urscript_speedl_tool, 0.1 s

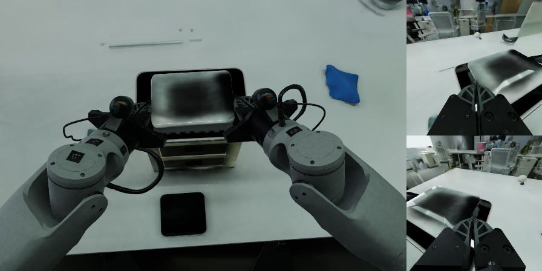R 80 650 347, -39 54 75, 89 0 46, 0. L -100 653 335, 29 54 79, 94 0 -34, 0. Camera 879, 2 93 38, 100 -2 0

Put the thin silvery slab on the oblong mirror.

speedl(in_tool([-0.017, -0.004, 0.014, 0.00, 0.00, 0.00]), a=5) # right
rq_move(255) # right
speedl(in_tool([-0.017, -0.006, 0.011, 0.00, 0.00, 0.00]), a=5) # left
rq_move(255) # left
